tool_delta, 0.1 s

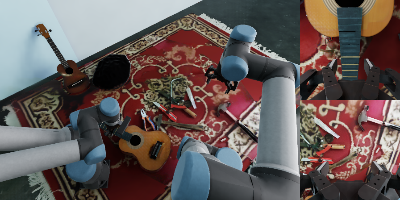R 309 650 474, 1 100 -4, 77 -3 -64, 85. L -214 864 352, -15 99 6, -42 -1 -91, 54. Camera 968, -2 85 53, 100 2 0

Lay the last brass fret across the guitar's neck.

L491499443501500500531
